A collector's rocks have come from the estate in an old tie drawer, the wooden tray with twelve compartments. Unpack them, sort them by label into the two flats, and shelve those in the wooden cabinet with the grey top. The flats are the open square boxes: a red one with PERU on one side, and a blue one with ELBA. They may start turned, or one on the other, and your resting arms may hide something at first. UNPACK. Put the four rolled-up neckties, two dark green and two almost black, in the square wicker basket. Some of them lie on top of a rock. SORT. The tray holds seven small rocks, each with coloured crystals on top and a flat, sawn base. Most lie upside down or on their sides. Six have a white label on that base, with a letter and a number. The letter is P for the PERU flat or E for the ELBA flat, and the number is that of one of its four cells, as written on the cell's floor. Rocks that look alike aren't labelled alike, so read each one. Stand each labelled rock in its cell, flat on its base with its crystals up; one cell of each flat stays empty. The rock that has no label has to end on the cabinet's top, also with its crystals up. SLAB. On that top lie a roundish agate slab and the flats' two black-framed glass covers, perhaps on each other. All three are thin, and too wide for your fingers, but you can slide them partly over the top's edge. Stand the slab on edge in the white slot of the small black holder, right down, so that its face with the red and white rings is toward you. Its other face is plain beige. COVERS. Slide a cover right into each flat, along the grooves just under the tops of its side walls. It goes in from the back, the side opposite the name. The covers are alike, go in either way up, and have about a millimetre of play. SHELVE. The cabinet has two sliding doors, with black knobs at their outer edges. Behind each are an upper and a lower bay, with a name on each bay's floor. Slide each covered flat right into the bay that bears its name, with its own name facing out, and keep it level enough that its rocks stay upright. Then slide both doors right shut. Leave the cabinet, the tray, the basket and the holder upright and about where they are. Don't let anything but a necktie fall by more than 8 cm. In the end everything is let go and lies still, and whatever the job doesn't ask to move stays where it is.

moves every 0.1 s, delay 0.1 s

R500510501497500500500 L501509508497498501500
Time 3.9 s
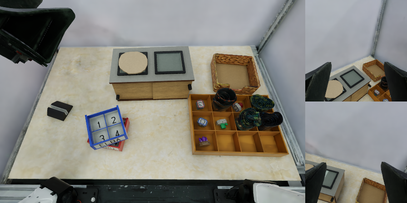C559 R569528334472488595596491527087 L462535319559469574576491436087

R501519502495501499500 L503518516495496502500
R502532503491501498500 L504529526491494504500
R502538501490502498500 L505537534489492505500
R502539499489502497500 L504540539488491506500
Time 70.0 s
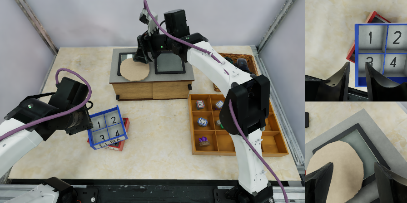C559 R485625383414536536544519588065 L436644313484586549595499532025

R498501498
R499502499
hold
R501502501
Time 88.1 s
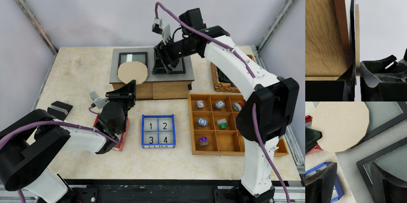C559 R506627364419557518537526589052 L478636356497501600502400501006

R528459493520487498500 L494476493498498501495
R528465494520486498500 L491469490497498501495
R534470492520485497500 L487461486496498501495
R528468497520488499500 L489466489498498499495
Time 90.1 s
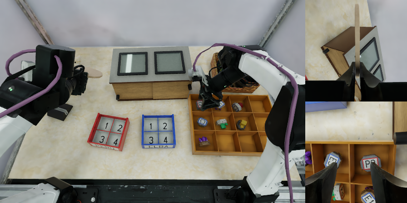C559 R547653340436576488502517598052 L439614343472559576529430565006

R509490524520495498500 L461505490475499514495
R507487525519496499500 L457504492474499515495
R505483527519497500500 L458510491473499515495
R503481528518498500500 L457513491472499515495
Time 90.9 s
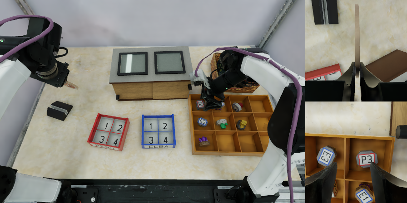C559 R549652342437578494498506600052 L415623345452579539535476591006

R500492515507499500500 L463511494480500515495
R499497509504500500500 L466506496483499514495
R499500504 L463511497482498515495
R499503499 L465511496482499515495
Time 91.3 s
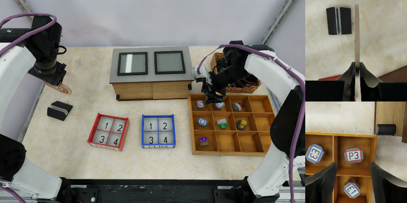C559 R550650346437578500497498600052 L408629347446580526535493593006

R499503497 L466509496483499514495
R499503496 L470510495487499513495
R499503496 L477509492490500511495
R499503497 L482506491493500510495
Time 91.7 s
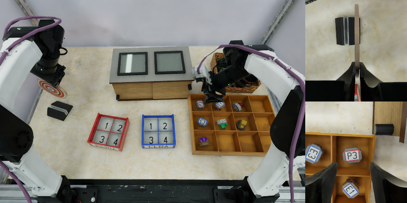C559 R550650346437578500497498600052 L402634349441579516534506594006

R499503497 L484507491495500509495
R499503497 L485508490494500509495
R499503497 L486509489494500508495
R500502497 L488506488494500508495
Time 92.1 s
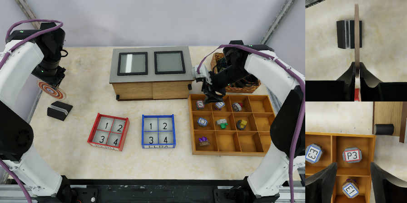C559 R550650346437578500497498600052 L401637349440578516535507594006

R500502497 L488507487494500507495
R500502497 L489507486494500507495
R500502497 L489505486495500507495
R500502497 L489502488495500507495
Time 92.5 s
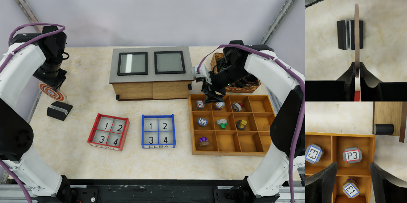C559 R550650346437578500498498600052 L400640348440578515535509593006

R500502498 L489498489496500507495
R500501498 L489495489496500507495
L489495489496499507495
L489495488496499507495
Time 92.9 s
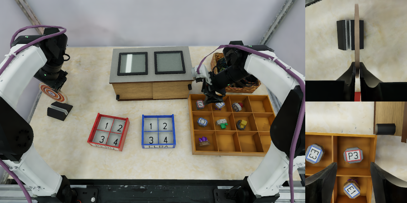C559 R550650346437578500498499600052 L400641348439578515535509593006

L490496488496499506495
L493496489496500505495
L496496491497500503495
L498495495
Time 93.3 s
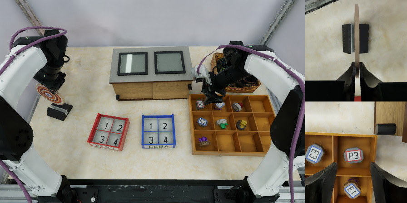C559 R550650346437578499498499600052 L398641346435575512534514593006

L500496497
L501496499
L501497500
hold
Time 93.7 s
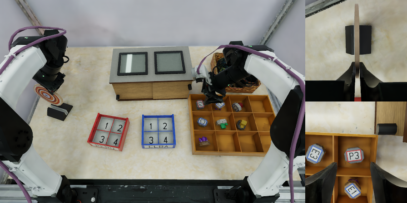C559 R550650346437578499498499600052 L397639345435575512533515593006

hold
L501501502
L501501502
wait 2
L501501501
L501502500
L502504500
L503506499
L503509498
L503511498
L503510500
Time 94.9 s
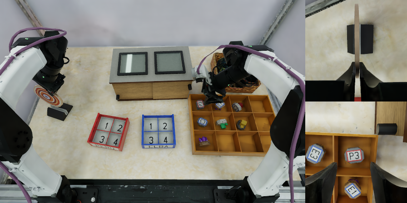C559 R550650346437578499498499600052 L397641344435575510533517593006

L502509503503501500495
L502508504504501500495
L502509504503501500495
L502509504
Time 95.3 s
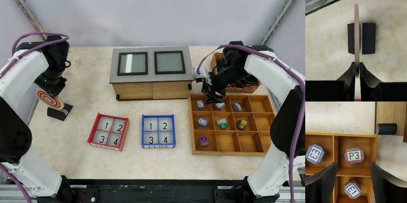C559 R550650346437578499498499600052 L397644343435575510534517593006

L502509504
L502511504
L502511504
L502512504
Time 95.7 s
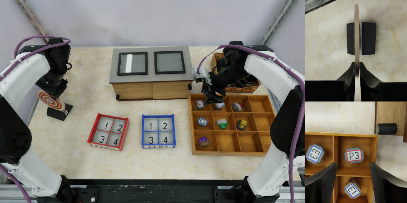C559 R550650346437578499498499600052 L397647343435575511534516593006

L501515503
L501515503
L502518503
L502521502
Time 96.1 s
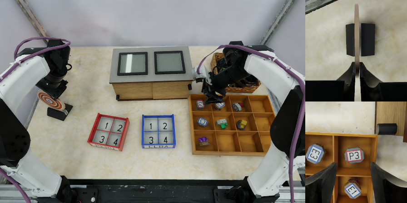C559 R550650346437578499498499600052 L397647343434574512534515593006

L502523502
L503524501
L503521499498500498495
L503519499497500498495
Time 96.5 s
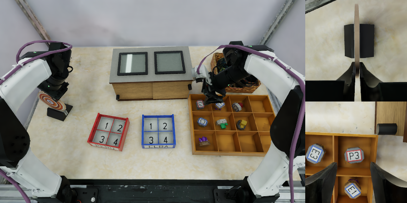C559 R550650346437578499498499600052 L397650343434574513534514593006

L503517499497500498495
L503514500497500498495
L503514500497500498495
L503514500497500498495
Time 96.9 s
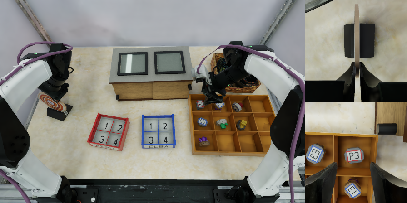C559 R550650346437578499498499600052 L397651343434574513534514593006

L503513500
L503509500
L502504500
L502504500
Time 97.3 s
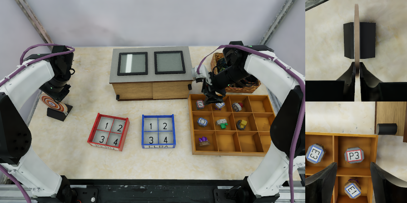C559 R550650346437578499498499600052 L397653343434574511534516593006

L502504500
L502504500
L502504500
L502503500
L502503500
L502503500
L502503500
L502503500
R499505502 L502503500
R498510504501500500500 L501502500
R498520505
R497528506 L501501500
R497532507 L501501500500500500529
R497533508 L501501500500500500529
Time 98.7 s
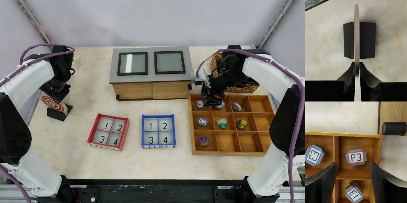C559 R550657344438578498498501600052 L397653343434574511534516593008

R497527509 L500500500500500500525
R498523509503500500500 L498495501
R498517508 L499490500
R498514504 L501488499500499502500
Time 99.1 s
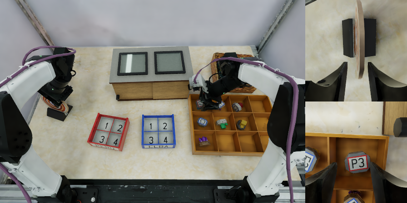C559 R550663345437578499498500600052 L398655342436576510535517592033

R498512502 L506482498
R498508503 L511477498499500502500
R498505504 L517468499
R498504504 L523464499
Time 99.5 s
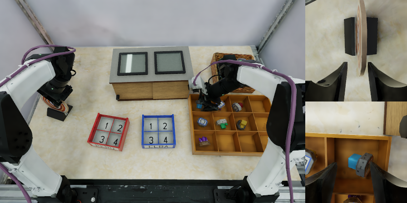C559 R550665345438578499498500600052 L400652342436576510534517592033

R498504503 L521467500501500502500
R498503503 L516472500502499502500
R499502502499500500480 L512479495503500502500
R499501501499500500480 L512483492505503502500
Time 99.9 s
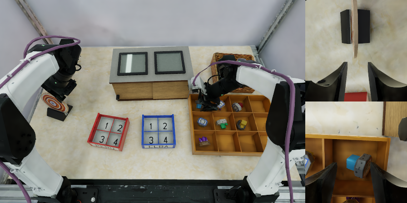C559 R549666346438578499497499600047 L406646343436576512535515593033

R500500500499501500485 L519481487511508500520
R500499500499500500494 L525477482516513498520
R500495498498500499495 L531472482522516497515
R500491496498500499495 L534471487524518495500
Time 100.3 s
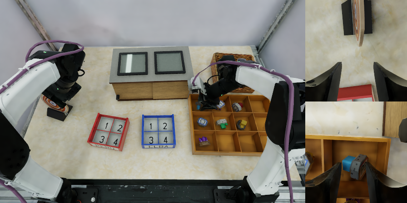C559 R549666346437578499498500600038 L412643336439576524543506590053

R500476496498500500505 L536475490524519495500
R499462497 L536479490522519495500
R494450497497504501500 L537480490522520495500
R488443495495507501500 L537478490522520495500
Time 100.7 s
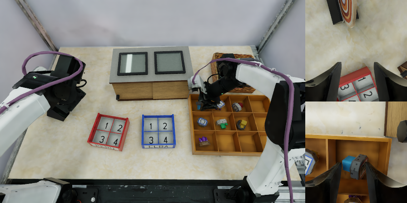C559 R549662346438578497498503600038 L422638330451571550558484580053

R479447486489511502500 L537477489523519495500
R474451479484515502500 L537477489523519495500
R471456475481518503500 L536478488522519495500
R470459473478519504500 L535477488522518496500
